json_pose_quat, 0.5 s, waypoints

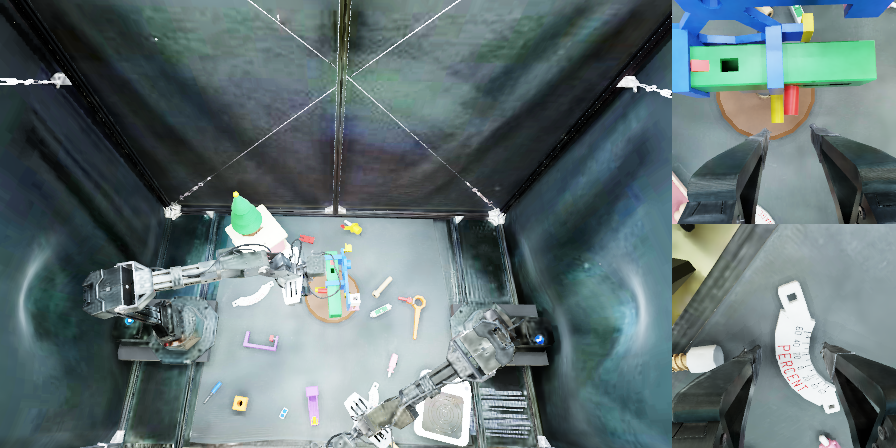R -241 -95 20, -1 1 -100, 74 67 0, 46. L 94 71 210, 0 -52 -86, -99 -9 5, 30. Camera -217 19 1256, 44 -1 -90, 1 -100 2
{"right": {"position": [-0.241, -0.095, 0.020], "rotation": [0.009, -0.406, -0.914, -0.002], "gripper": 0.046}, "left": {"position": [0.094, 0.071, 0.210], "rotation": [0.199, 0.717, -0.644, 0.180], "gripper": 0.030}}

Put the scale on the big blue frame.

{"right": {"position": [-0.239, -0.097, 0.014], "rotation": [-0.002, -0.406, -0.914, -0.002], "gripper": 0.039}, "left": {"rotation": [0.197, 0.713, -0.649, 0.179]}}
